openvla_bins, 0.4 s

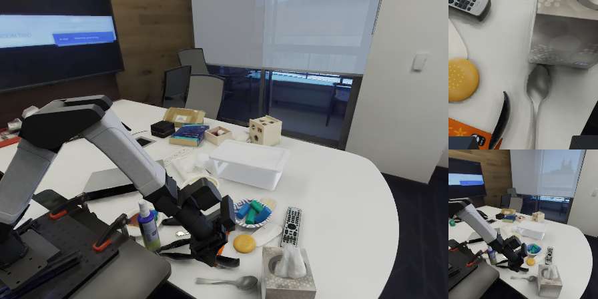R -37 300 652, 56 74 37, 4 42 -91, 27. Camera 648, -3 -89 -46

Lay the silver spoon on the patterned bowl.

125 140 128 131 136 132 100
